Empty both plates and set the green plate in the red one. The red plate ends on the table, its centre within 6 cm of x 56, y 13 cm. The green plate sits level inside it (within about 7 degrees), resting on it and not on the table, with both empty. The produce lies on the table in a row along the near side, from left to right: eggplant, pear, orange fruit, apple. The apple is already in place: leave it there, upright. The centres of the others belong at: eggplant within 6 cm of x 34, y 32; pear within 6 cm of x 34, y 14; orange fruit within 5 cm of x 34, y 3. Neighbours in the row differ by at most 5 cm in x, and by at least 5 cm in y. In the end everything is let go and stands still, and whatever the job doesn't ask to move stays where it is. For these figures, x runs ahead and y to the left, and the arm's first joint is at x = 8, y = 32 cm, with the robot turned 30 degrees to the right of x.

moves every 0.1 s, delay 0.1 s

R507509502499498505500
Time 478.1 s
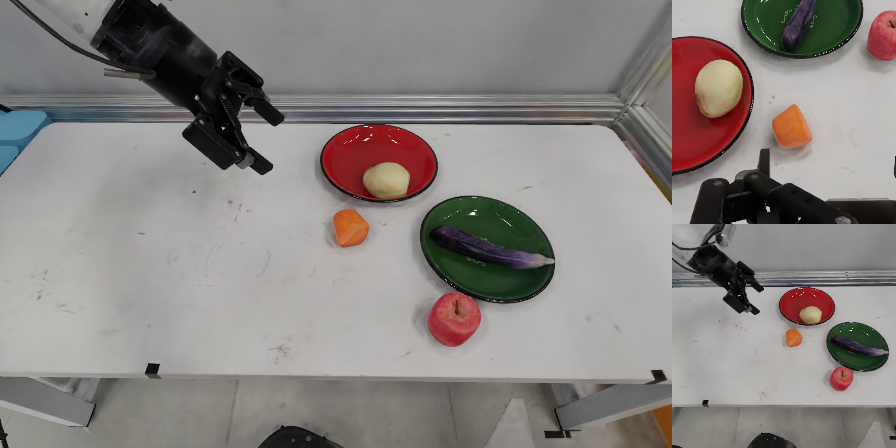C552 R482577340563577500494505400088e354533328

R513519504499496510500
R519527504498495515500
R521529503498495517500
R515520502499497512500
R515520502499497511500
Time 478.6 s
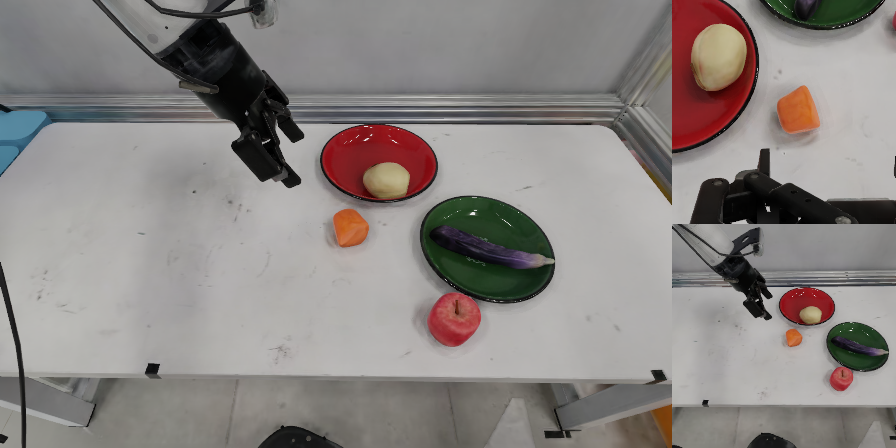C552 R490587342546589502502502400088e371522334

R517525505498495514500
R515521502499497511500
R515521501499497512500
R517525504498495514500
R515521502499497511500
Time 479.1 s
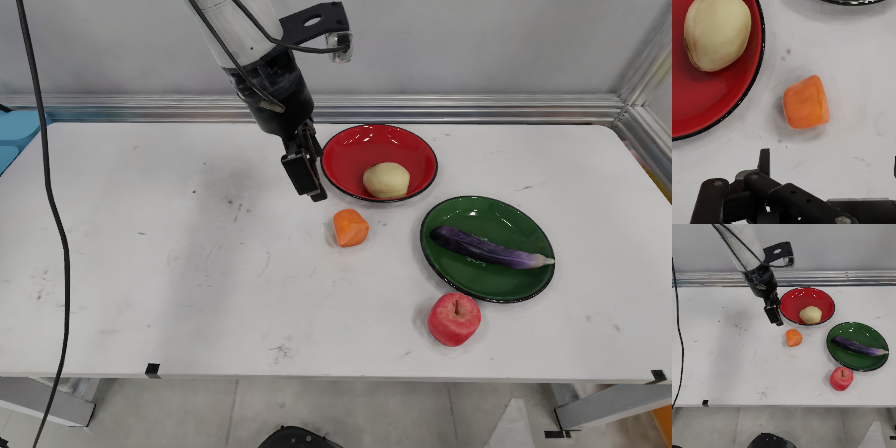C552 R497598344526597502511500401088e392513338

R513518501499497510500
R512517503499496510500
R513518502499497510500
R510514501499498508500
R508511501499498506500
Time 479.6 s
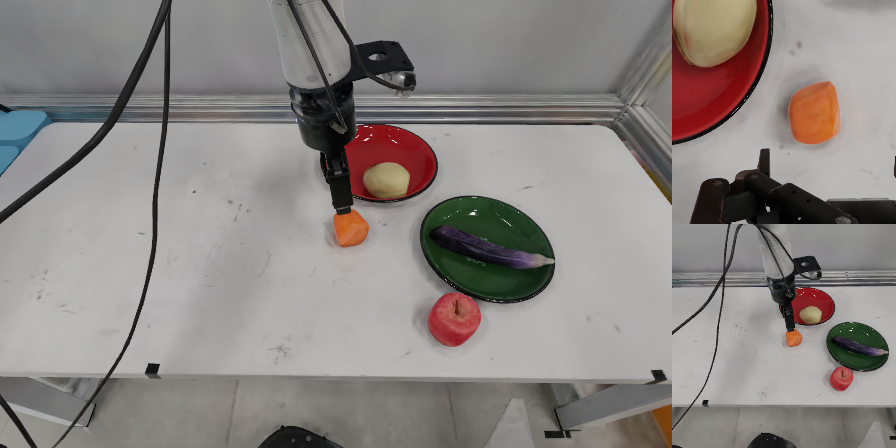C552 R503606346510599502517500401088e414509340

R507510500499498505500
R505508500499499504500
R504507500499499504500
R503506501499499503500
R504506501500499503500
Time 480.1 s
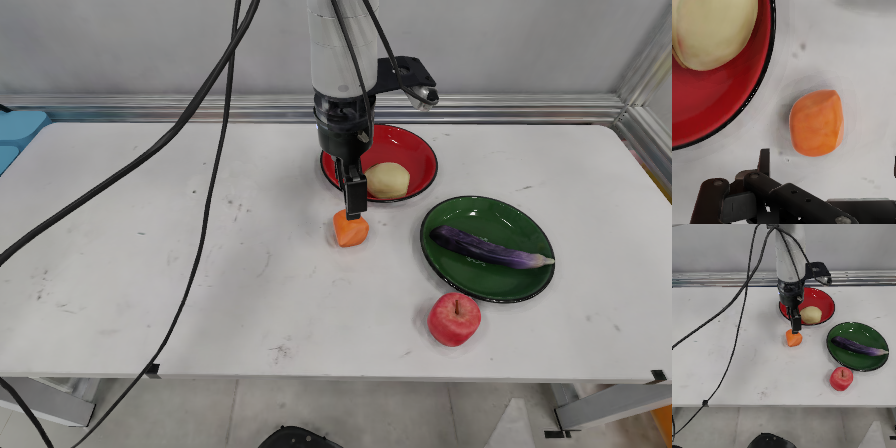C552 R506610346503600500519500402088e424510340

R503505501500499503500
R503505500500499503500
R502503500
hold
hold
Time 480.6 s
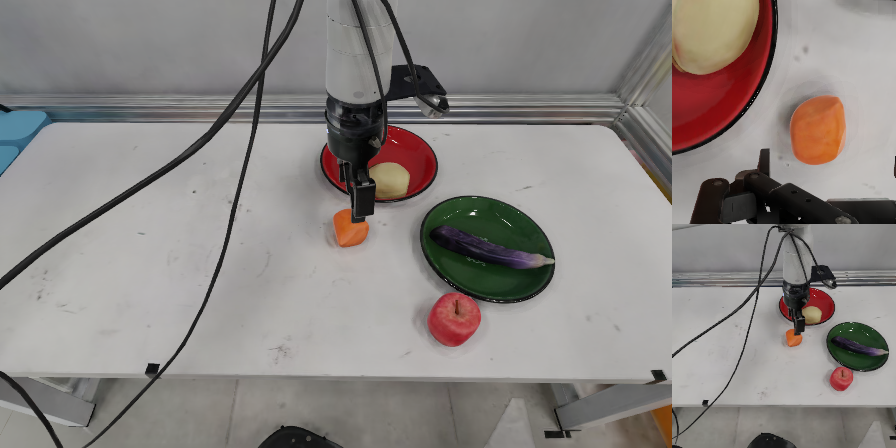C552 R507611346500600500520500402088e429511340

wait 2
R499513500
R500525501
R499534501
R499536500
R498527500
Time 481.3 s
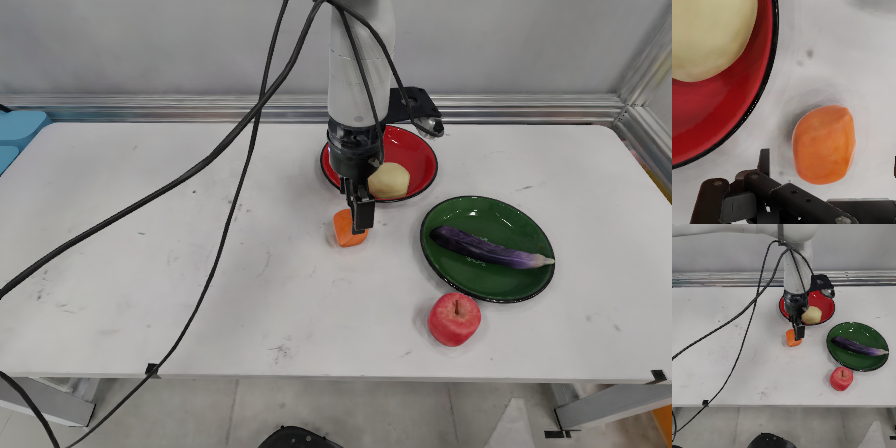C552 R507623346500600501520501402088e430514342

R498520500
R500517501
R499515500
R499511500
R499505500500500500460
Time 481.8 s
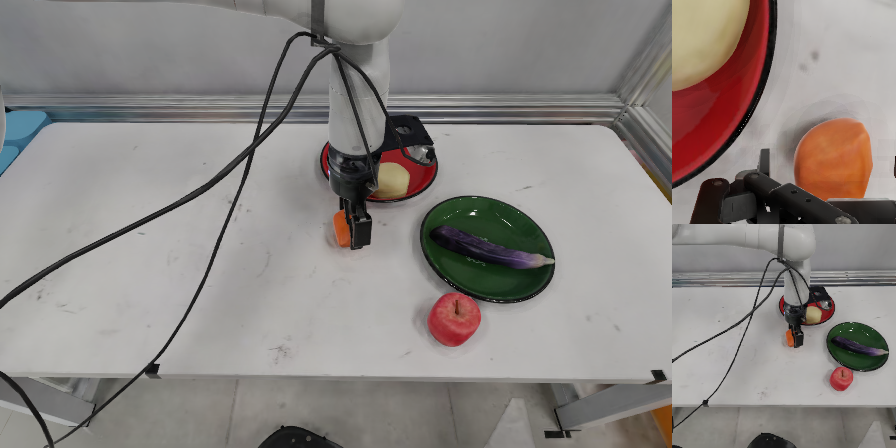C552 R507631346500600500520500402088e430518345

R499502500500500500460
R500500500500500500460
R500500501500500500460
R500500501500500500460
R500500500500500500460
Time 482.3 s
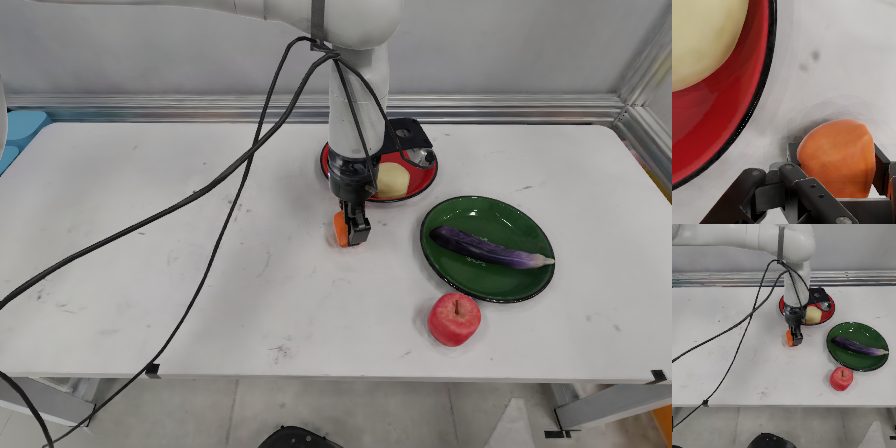C552 R507631346500600500520500402051e430518345

R500500500500500500460
R500493500
R500485500
R501480501
R501480501
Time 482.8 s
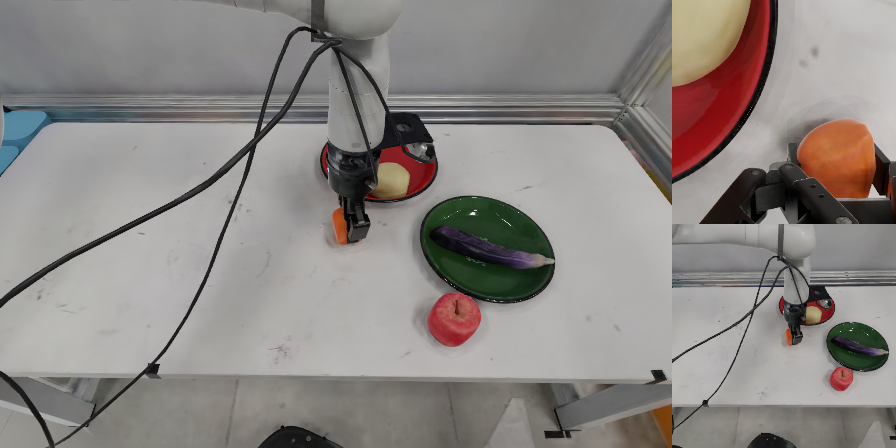C552 R507627346499600500520500402051e430517344

R501488500
R501495500
hold
hold
R503497491
R505494482
